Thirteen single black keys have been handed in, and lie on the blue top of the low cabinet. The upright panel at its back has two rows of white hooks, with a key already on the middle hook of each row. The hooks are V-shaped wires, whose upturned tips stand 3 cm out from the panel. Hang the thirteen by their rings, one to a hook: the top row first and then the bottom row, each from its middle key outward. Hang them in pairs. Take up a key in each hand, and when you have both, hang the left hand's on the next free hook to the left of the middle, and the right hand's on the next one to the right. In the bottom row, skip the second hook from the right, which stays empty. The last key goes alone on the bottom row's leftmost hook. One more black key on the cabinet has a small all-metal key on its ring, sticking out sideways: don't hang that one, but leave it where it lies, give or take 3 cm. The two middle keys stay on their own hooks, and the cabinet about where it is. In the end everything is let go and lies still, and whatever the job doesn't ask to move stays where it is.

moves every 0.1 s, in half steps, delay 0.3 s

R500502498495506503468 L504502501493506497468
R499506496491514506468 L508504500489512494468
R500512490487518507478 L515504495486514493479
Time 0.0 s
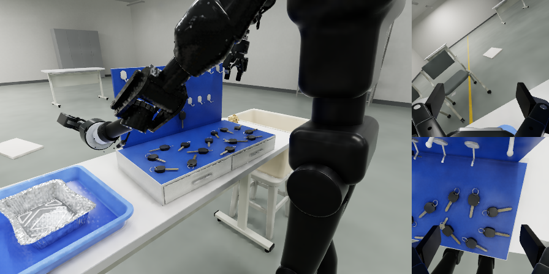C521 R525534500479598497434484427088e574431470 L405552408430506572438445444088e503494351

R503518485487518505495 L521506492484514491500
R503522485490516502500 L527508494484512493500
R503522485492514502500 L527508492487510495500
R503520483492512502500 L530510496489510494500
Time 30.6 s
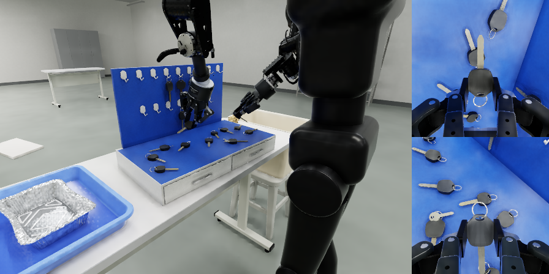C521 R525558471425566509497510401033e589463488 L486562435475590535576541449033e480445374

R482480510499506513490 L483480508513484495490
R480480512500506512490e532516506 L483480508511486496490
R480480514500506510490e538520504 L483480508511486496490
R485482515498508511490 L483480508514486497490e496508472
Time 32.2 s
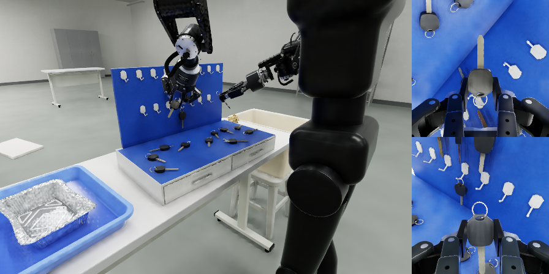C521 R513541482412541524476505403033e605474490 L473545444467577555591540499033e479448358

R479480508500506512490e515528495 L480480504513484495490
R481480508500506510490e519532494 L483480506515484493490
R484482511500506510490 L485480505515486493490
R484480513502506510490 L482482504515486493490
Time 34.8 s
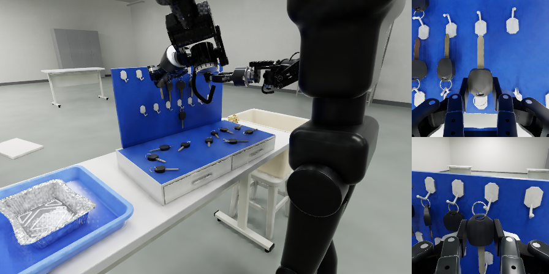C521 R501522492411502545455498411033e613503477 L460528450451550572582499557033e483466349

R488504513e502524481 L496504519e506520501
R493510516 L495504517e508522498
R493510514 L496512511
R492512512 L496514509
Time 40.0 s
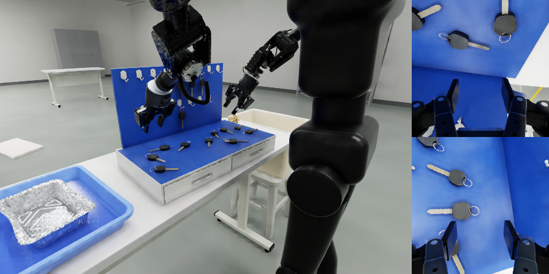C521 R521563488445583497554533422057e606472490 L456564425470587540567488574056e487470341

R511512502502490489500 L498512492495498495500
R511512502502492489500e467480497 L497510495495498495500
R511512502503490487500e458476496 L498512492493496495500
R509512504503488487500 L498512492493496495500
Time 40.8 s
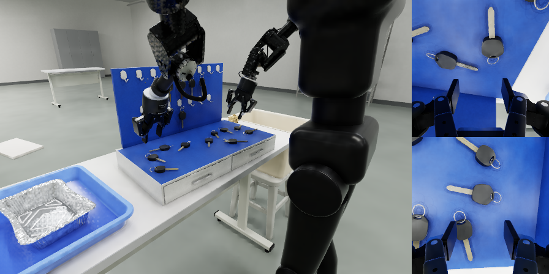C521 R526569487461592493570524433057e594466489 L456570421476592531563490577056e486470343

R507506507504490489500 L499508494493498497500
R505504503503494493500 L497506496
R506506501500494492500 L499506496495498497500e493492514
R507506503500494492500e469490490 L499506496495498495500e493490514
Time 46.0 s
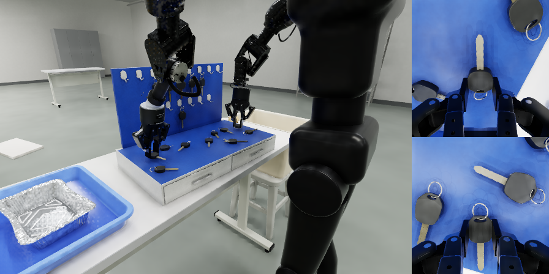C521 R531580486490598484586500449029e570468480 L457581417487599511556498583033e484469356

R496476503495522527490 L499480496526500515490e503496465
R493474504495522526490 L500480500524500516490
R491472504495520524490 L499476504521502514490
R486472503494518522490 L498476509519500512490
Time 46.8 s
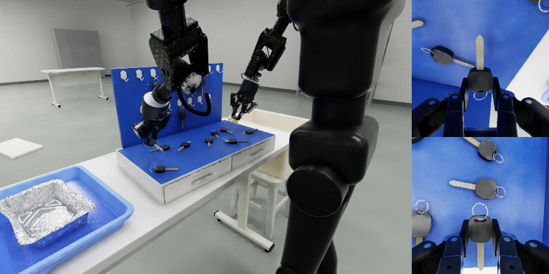C521 R527569489455588488565523427029e582458486 L455570421468585542561484578033e485468346

R487474505493516518490 L498478509513498512490
R484474503493516518490 L500480508510498510490
R488474502493516516490 L502480512510500510490
R489474504493516516490 L500476512510500510490
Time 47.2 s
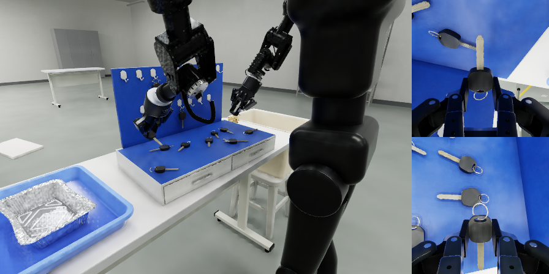C521 R524563491443581491552527419029e588457487 L454564423461578550562482577033e486470345

R487474505493516516490 L500478512510500508490
R486474503493516516490 L500478512508500509490e512516487
R486474503493514516490 L500478512508500511490e513520485
R488474502493514514490 L503484505508498509490
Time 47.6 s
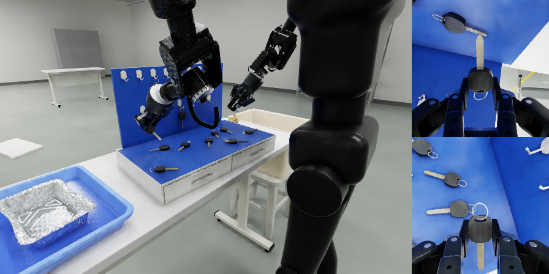C521 R522557493433574494539529413029e592456488 L454560425456571555563481575033e487472344

R489474504495514513490 L502482508508498509490
R487474505495514513490 L497476513508498509490
R487474505493514514490 L499476513508498509490
R488474502493514516490 L499476515508500511490e517522484
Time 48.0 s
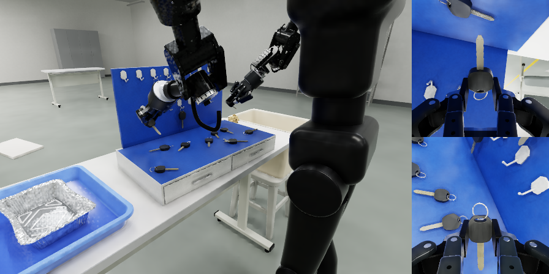C521 R520552494426567498527528408029e596456489 L454555428451564559565481574033e488474342

R488474502493514516490e529510504 L501478514508500511490e523526481
R488476502493514514490e531512504 L500490500504498507490
R489474506493516514490 L501486506504498507490
R489474504493514514490 L497474513508498511490e516520490
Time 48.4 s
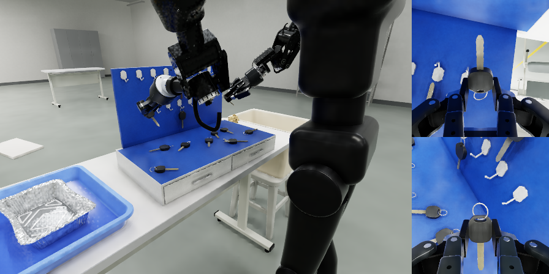C521 R518546495419559503515526405029e599456490 L453549431446556563566482573033e490477342

R488474502493514516490 L497474515508498511490e522526487
R489474504493514516490 L501488504504498509490
R490476502493514514490e525516501 L502484508504498509490
R489474504493514516490e527518503 L496476511506498511490
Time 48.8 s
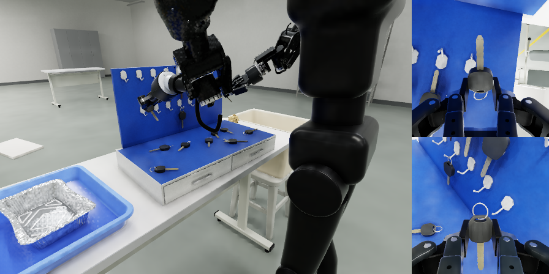C521 R516540497414550510502523403029e604458490 L452544434442548565567483572033e493480341

R491474504493516516490 L497476513506500511490e525524491
R491474504493516516490 L497476513506500511490e530530488
R488474502493514518490 L503490504504498509490
R489476504493514518490e520526500 L502488508504498511490
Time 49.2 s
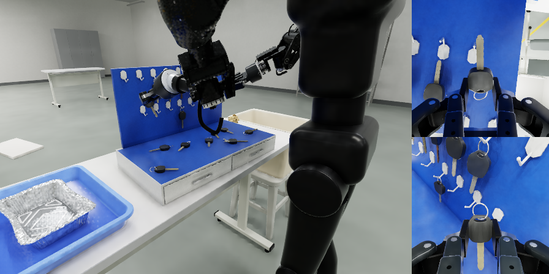C521 R514535498411541517490518402029e607461490 L452538437438540567568486572033e495484340

R490476500493514518490e522532499 L496476511507498513490
R493476504492518520490 L497474513507498513490e528528498
R490476502492516520490 L495474513507500515490e534532497
R489476498492516522490 L503490505505500513490
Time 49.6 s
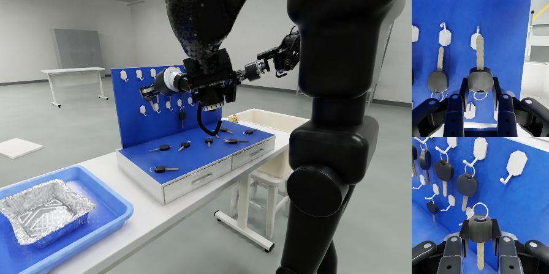C521 R512529500408531525478512403029e609465490 L452535438434533568569489572033e500488340

R490474500495518526490e511550496 L502486508506498517490
R492482500495516526490e513562491 L496478509508498521490e530532518
R496490503493516526490 L496480509509500523490e537534521
R498496500497510515490 L500502502504498511490
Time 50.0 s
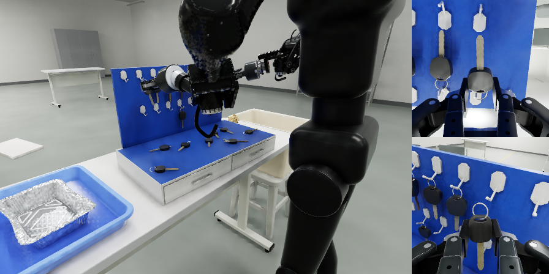C521 R511523501408516536464503407029e610471490 L451530441431521569570495571033e504493341

Re507518494 L502508500
hold
hold
hold
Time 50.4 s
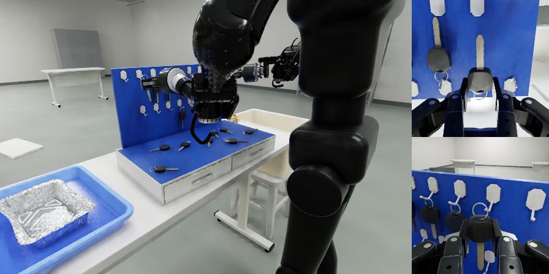C521 R511522501409507542458497409029e611479489 L451528442429511570570499571033e508497344

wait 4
R497500505 L499500504
R493502507 L495502507
R490502510 L492502512
R486500511e513520493 L491502516
R486502513e516526490 L491502518e513512512
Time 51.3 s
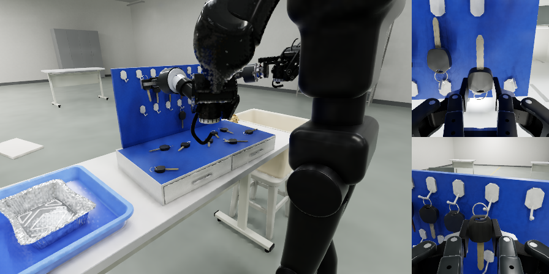C521 R511522502410507542457497410029e612480488 L450528442429511569570499572033e509497345

R491508514 L491502516e513512512
R493512514 L499514513
R491512508 L496514511
R493512507e514528489 L494510509
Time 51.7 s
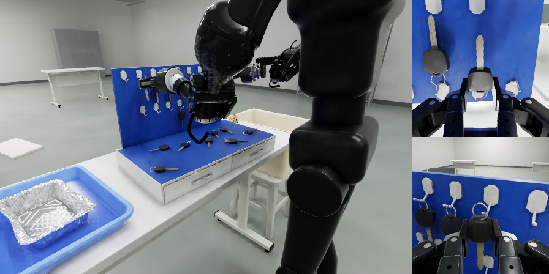C521 R509523505410507542457497410029e613483488 L448529445429511569570499572033e510498347

R493512506e518534486 L494510509
R499512506 L496506509500502500514
R499508504 L497504507500502500509
R498504502500500500514 L499500504500500500506
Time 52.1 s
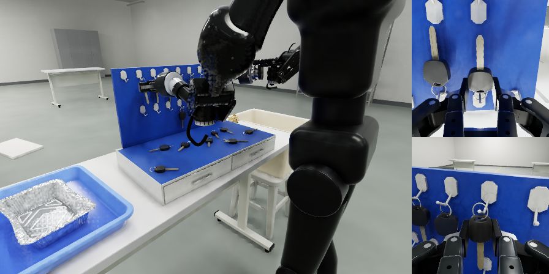C521 R507525506409506542458497409029e613486487 L447532446429511569570499572033e510499350

R500502500500500500509e509512494
R500500498498500500506e511510494
hold
hold
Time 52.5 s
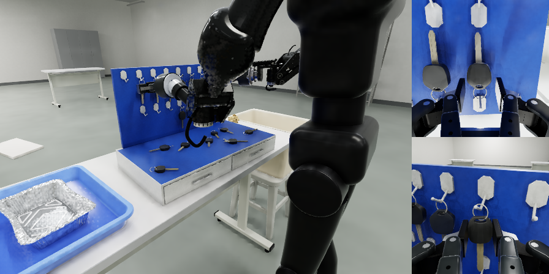C521 R507525507410506542458497409037e614489486 L447532447429512569570499572041e510500351

hold
R505498497 L505498497
R511496496 L508496490
R520496496 L515496483
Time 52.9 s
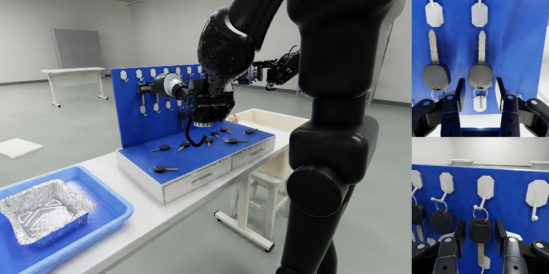C521 R507526507410507542457496410037e615489485 L447532447429512569570499572041e511500351

R524494495e536512486 L518496478
R523498493502496489500e543500489 L518500478496506489500
R524502495500492480500 L514504479493510477500
R520502496503488475500 L511506475490510473500
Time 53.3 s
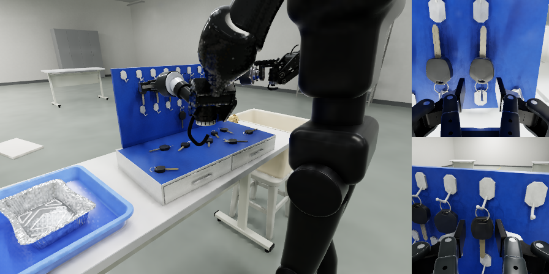C521 R509524505409506541458496409037e618488485 L449530445429511570570499571041e510498347

R515504495505486473500 L508510472488508474500
R517512492505486474519 L507514472489506476515
R517512492505486476519 L505514473489506478515
R517516492505488476513 L505516474490504480510
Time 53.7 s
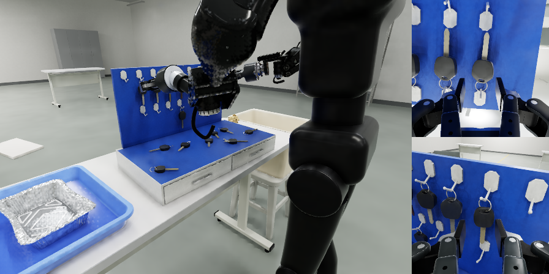C521 R512526503409522534466504406037e623484485 L452532441437528573573489567041e507493337

R515514493506490478500 L503516473490502484500e500480469
R515516493504490481500 L505518474490500484500e503486475
R515518493505488483500 L509524474490498484500
R517518492505490483500 L507520476493498485500
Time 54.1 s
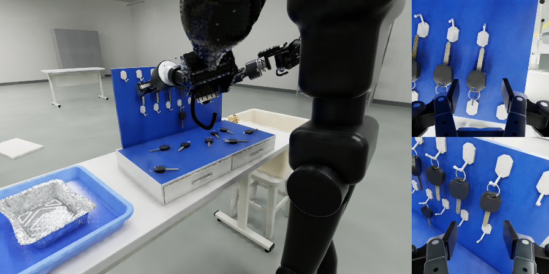C521 R514530500411536527476512404056e625478486 L453534437444541572573482567056e505487330

R517520494505490483500 L503520475493498485500
R514518491505490485500 L505520476493498485500
R515520495505492485500 L505520476493498487500
R515520493503492485500 L505520476491498487500
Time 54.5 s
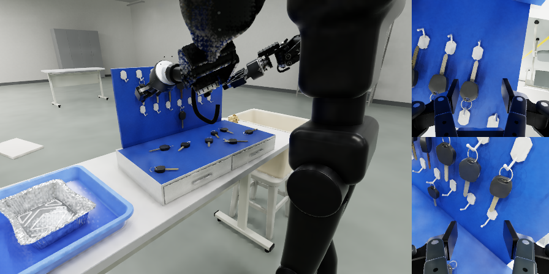C521 R516534497414546521486517402056e626475487 L454538432449552568569478569056e505485326

R515518493503490487500 L505520476491496487500
R515518493503490487500 L503518477494496489500
R515522495505492485500 L505520476494496489500
R515520495505492487500 L505520476494496489500
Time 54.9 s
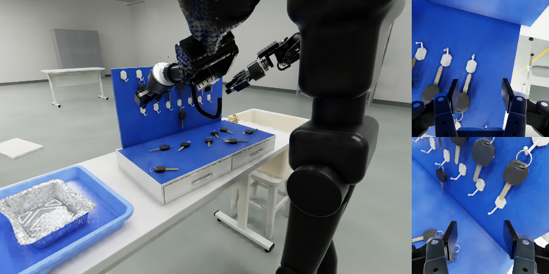C521 R518538495418554516495521402056e625473487 L455542428453560565565475571056e505482324

R515520493503492487500 L505520476494496489500
R515520493503492487500 L505522476491496487500
R513520493503492487500 L505522476491496487500
R514522491503492487500 L504518479494494489500
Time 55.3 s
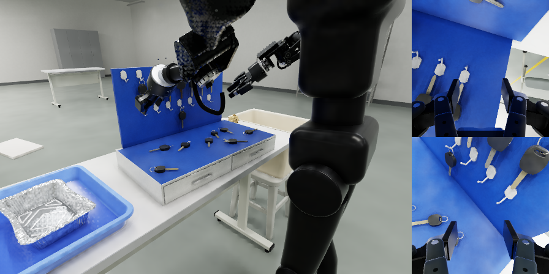C521 R521543493422562513503523403056e625472487 L456546424456566561561472574056e505480323

R514520491503492487500 L503518477494494491500
R514520491503492487500 L508520478494496489500
R513520491503492487500 L507522476492494489500
R513520491503492487500 L505520476492494491500
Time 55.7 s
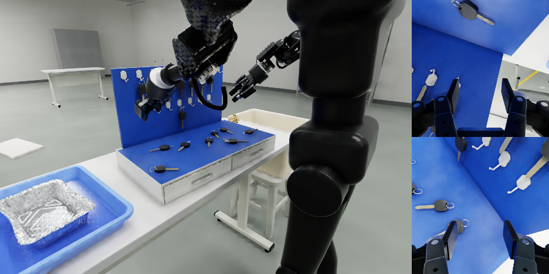C521 R524547491428568510511525404056e624472488 L457550420460572556556471578056e504479322

R513520491503492487500 L506520478494494489500
R514520491501492487500 L506520478494494489500
R514520491501492487500 L506520478494494489500
R515520493503492487500 L508522478494494489500
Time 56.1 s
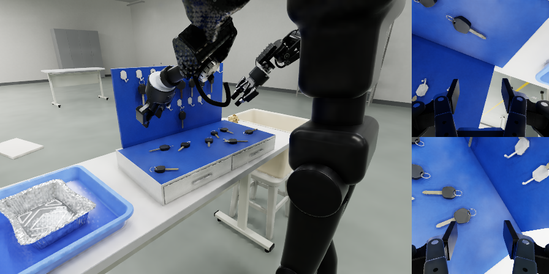C521 R526552488434574508519526405056e622472488 L458554416463578551550471581056e504478321

R513520491503492487500 L506520478492494489500
R514520491503492487500 L506522478492492489500
R514520491503492487500 L504518481494492491500
R514520491501492487500 L506520480494492489500
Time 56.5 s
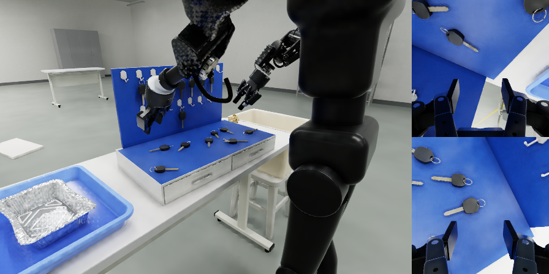C521 R528556486440580505527526407056e620472489 L460558412468583545544471585056e504478321

R513520491501492487500 L506520478494492489500
R515520493503492485500 L506520480494492489500
R514520491503490485500e475492505 L506522480492492489500
R514520491503490485500e473490506 L504520481491492487500
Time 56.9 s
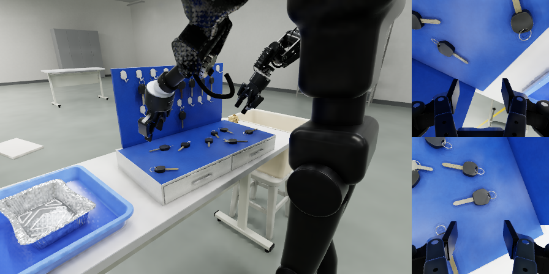C521 R531561483447585503535525410056e617472489 L461562408472587540537471588056e504478321

R513518491503492485500 L504518481491490487500
R507510496500496492500 L500510488495494495500
R507510496501496494500 L502512491497494495500e483490508
R511514496502494489500 L505516487494492491500e480488510
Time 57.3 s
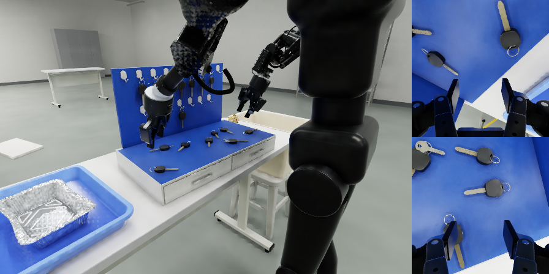C521 R534565481457590502543522413056e613471490 L462566404478592533529474592056e503479322

R509512494502494489500 L493508487494494493500
R507510496500494490500 L494508489494494493500
R509512496500494490500 L501512485494492493500
R507512496502496489500e474490501 L502510489494492493500
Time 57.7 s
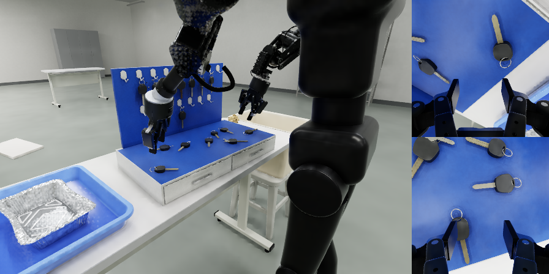C521 R536568479462592501548520415056e609471490 L464568403482594530524475594056e501478324

R505508497500498492500e476490501 L502510491496496493500e478484513
R504506501503496493500 L499508494497496495500e472478514
R506508499500496492500 L486500493495494497500
R507508496500496492500 L491502494495492495500
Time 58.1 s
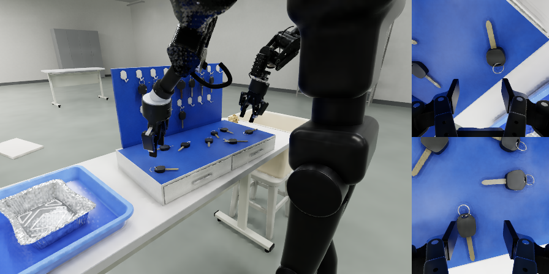C521 R537570478468595499552517416056e606471490 L466572401487596525518477596056e500478326

R504506499500496492500 L498508490494494493500
R505508497500496492500 L498506492495494495500
R502504500 L495502495
R504504499501498496500 L489498498498496498500
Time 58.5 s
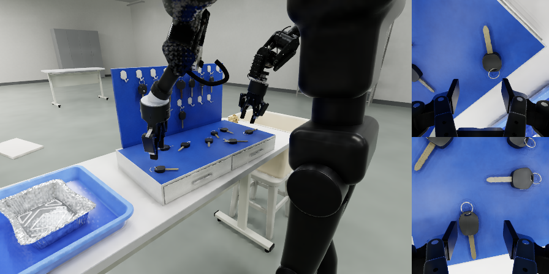C521 R538572477474596498556514418056e603470490 L465573399490597522513480597056e496475328

R504504499501498494500e479492498 L495502495497496495500
R504506499500498492500e475490499 L494502493497496496500
R502504502501496494500 L495502495497496496500
R502504500499498494500 L496506493495494495500e479480519
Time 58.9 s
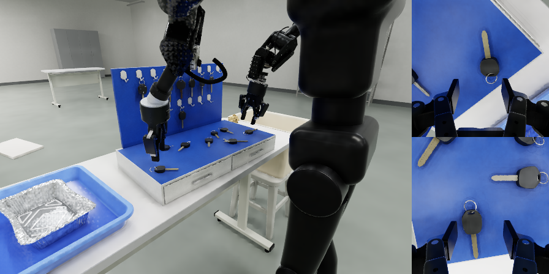C521 R539573476478597498558512419056e600470490 L466573399494598519510481598056e493473331

R502504500499498494500 L493502495495494497500e478478521
R502504500501498494500 L484494503
R504504499501498494500 L490496502500496498500
R502504500 L497502495
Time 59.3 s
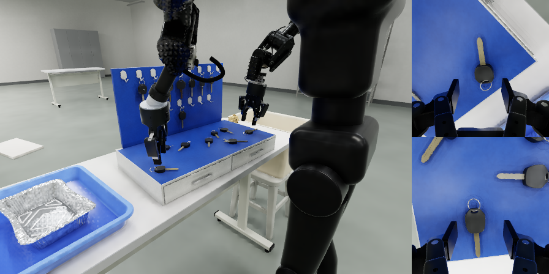C521 R540574476482598497560509420056e597469490 L466575397497599516506484599056e491471333

R502504502501498494500 L495504497497496496500e484482520
R504504499500496490500 L499504496495494495500e479478527
R502504500500496490500 L485494505497494496500
R502504500500498490500 L487496505497494496500
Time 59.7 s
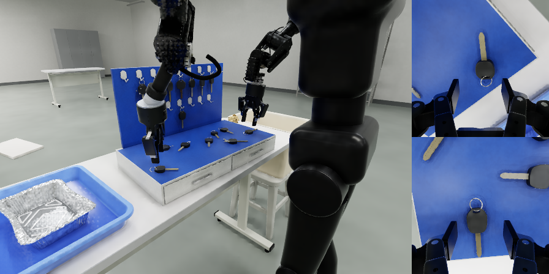C521 R540575476486599497561507421056e594469489 L467576396500599515503485599056e489469335

R502504500498498490500 L495502497495494495500
R500504500498498492500 L498502500497496496500e486482521
Re483492495 Le487482517
Re489490498 L487492507
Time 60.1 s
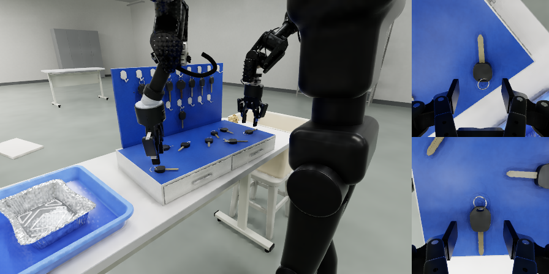C521 R541576475493600496564501423056e590469488 L465575397503599512498488599056e486467339

L490496502
L495500497
L499502494
hold
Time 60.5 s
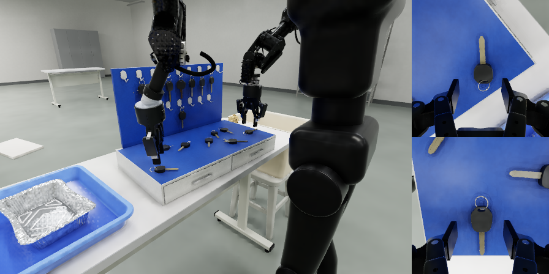C521 R541577475495600496564500423056e588468488 L465575398503599512498488599056e485465341

hold
hold
hold
R500508500 L500508500
